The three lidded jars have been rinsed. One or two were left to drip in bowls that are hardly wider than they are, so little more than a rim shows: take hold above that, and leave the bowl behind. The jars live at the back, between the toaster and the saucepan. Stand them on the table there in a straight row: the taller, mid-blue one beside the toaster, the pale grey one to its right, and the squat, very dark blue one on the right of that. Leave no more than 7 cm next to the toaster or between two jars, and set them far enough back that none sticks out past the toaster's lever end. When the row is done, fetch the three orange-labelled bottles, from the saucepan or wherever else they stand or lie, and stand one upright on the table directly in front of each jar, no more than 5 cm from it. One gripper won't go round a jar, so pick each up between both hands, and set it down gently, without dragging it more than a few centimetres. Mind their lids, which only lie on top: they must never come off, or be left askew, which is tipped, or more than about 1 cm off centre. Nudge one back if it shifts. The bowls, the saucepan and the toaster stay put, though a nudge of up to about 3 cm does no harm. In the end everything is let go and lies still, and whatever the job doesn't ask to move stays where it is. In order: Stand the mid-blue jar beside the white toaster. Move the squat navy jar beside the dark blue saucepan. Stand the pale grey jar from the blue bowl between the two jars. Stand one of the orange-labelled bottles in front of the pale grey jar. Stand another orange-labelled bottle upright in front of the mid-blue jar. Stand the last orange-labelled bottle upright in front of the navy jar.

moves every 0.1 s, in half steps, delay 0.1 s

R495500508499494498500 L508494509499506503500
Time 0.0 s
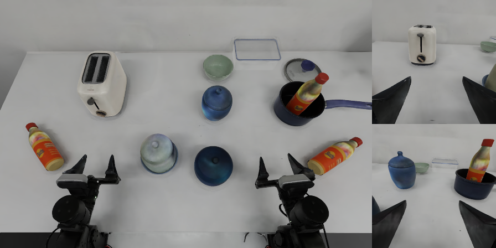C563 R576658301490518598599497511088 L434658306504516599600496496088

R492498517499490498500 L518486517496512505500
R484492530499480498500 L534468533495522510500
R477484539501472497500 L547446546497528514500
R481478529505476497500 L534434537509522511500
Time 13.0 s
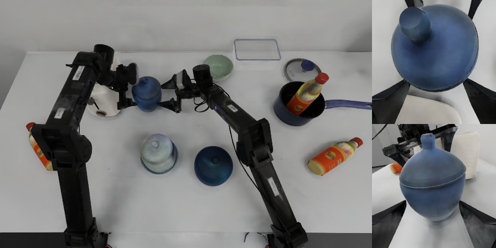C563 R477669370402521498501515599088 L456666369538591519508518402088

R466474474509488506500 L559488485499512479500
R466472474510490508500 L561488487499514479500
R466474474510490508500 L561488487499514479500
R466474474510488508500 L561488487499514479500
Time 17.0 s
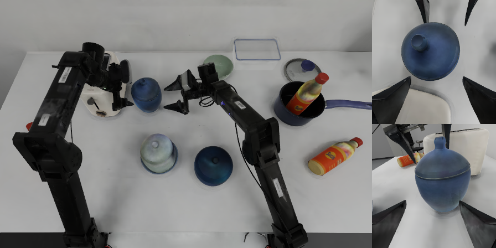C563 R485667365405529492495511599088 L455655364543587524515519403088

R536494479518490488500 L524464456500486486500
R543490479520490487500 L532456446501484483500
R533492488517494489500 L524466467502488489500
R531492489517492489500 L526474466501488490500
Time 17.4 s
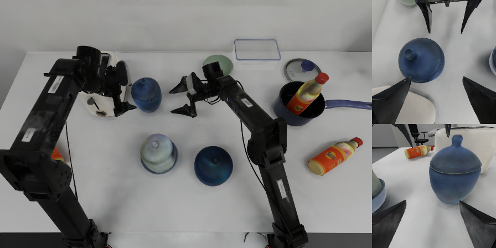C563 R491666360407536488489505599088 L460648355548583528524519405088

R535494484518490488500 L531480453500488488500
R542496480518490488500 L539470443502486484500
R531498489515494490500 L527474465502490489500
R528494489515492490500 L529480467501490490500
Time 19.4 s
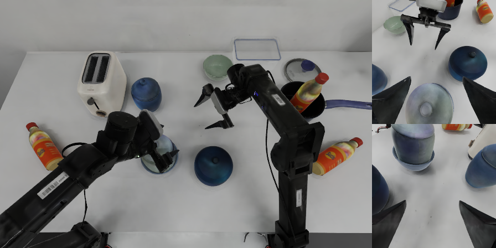C563 R518661340426564479459482589088 L494638310563565543552505415088

R538496475514488488500 L529508460502482484500
R548494471517486486500 L536512450502482482500
R534496483513490491500 L521502474503484486500
R535498480512490490500 L518506476502482484500
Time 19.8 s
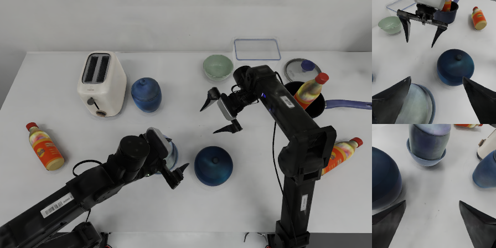C563 R524660335431569478452478585088 L501641300565560546557501418088

R541498471514488488500 L522520464502480482500
R549494465517486486500 L529528453502480477500
R535494477514490488500 L516510477502482482500
R532498476514490488500 L512514482503480479500
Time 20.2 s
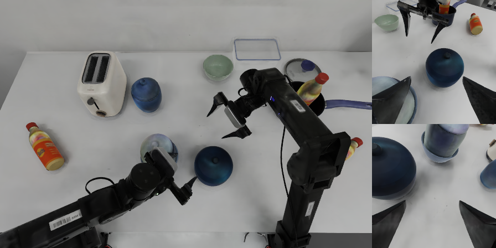C563 R531660330437574479445476580088 L506646291567555550562495422088

R539500468514488488500 L513530472502480477500
R546496465517486486500 L515544464502480477500
R535496480515490490500 L508520483504482481500
R528498481513490491500 L503518491503482479500
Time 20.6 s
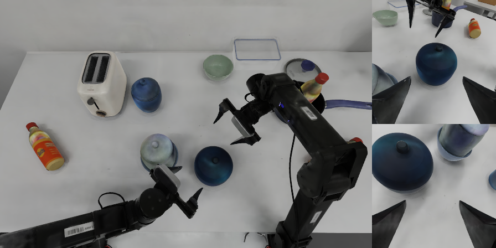C563 R537659323443579480438474574088 L509654284568549555567489427088

R527502480512490490500 L501524490503484479500
R527500480512492490500 L500532488502486482500
R523498485512492492500 L498520494502486482500
R521498489510494493500 L498512497502488484500
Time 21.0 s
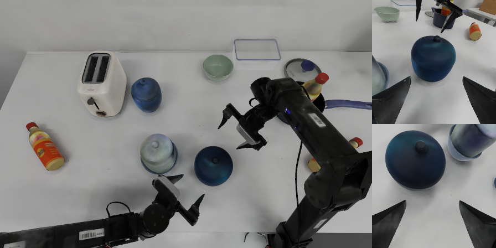C563 R541659319447583481433473570088 L510661280568543559570484431088

R516498495508496495500 L497502502502490489500
R514498496507496496500 L495502503502490492500
R514498496506496494500 L492506503502490492500
R513498494506498494500 L492508503502492492500
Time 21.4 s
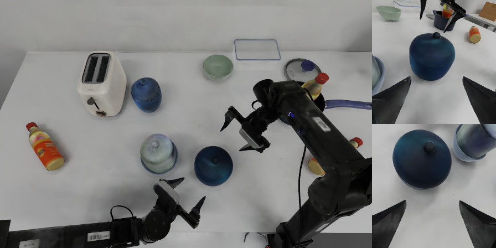C563 R542659317449584482431472567088 L511664279568540561571481433088

R513498494504498495500 L492506503502492492500
R511498495505498497500 L494504502502492492500
R513500494507496496500 L492506503502492492500
R511498498507498496500 L492502505502492492500
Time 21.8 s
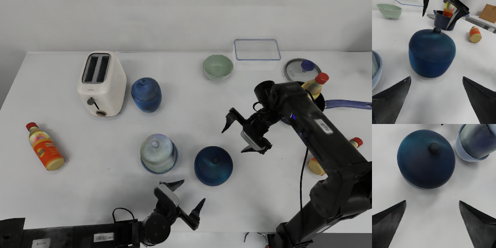C563 R543659316450585483430473566088 L511667278569538562572479434088

R508498502 L493496507501492494500
R507498503 L493492507502494496500
R507498500 L493494507502494496500
R506498501 L493494507502494496500
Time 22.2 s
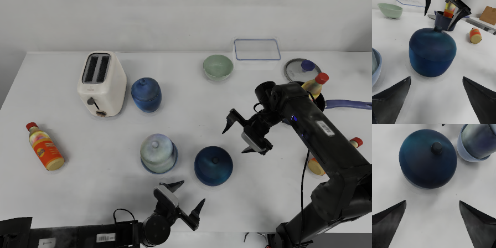C563 R544659315451586484430472566088 L511667278569537562572478434088

R507498503 L493494507502494496500
R504498502 L493496504
L495498503
hold
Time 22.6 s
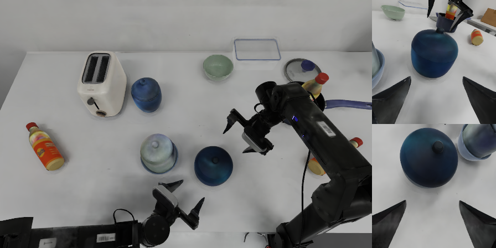C563 R544659315452586484429472565088 L510667279568536564573478436088

hold
hold
R496514498 L506510506
R491528494 L513518513
R483546489 L522526519
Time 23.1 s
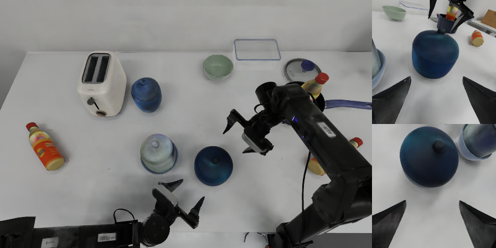C563 R544661315452586485429472565088 L510668280567536565574477436088

R479556490 L529530522
R477558491 L534526523
R477554491 L534520523
R478542488 L533512521
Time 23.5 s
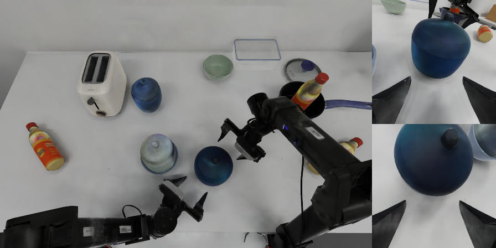C563 R541671312452586484429473564088 L514676284566538565575478437088

R477530486 L529508519
R478514485497502502500 L523498516
R481502482495500503500 L518492512502502496500
R481498479492500505500 L514486510
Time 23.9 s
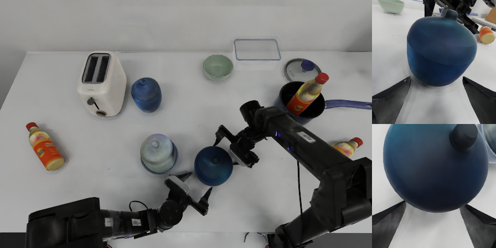C563 R537676310452586484429472564088 L518677288566536565574477437088

R478496474488498508500 L512484507504502495500
R481494474488498508500 L508484509
R481494474489498509500 L508484509504498495500
R480488477488498510500 L509474511505496492500
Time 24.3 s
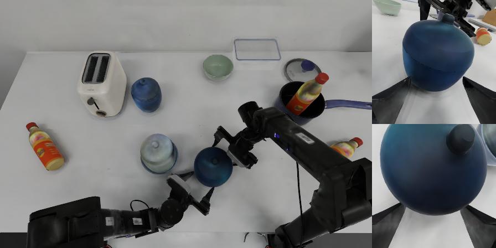C563 R536676309452586484428472564088 L519677288568535564573477435088

R479480478489498512500 L510462512505496490500
R477470477489498512500 L510452512505496490500
R479462475489498512500 L510446512505496490500
R479452475489498512500 L509438511505496490500
